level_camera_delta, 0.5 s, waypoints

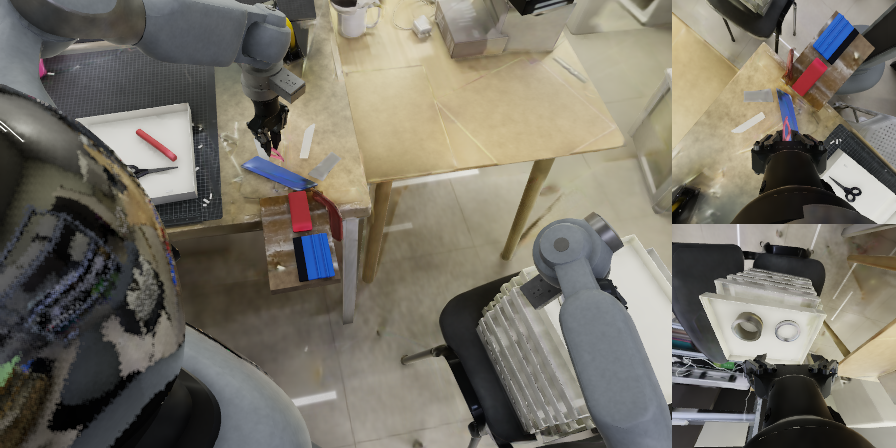R 464 851 394, 51 82 26, -44 0 90, 101. L -139 887 723, -2 100 -2, -63 -3 -77, 19. Camera 950, 0 86 52, 100 0 0

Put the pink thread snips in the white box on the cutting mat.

R500500500500500500501 L310497525501488499481
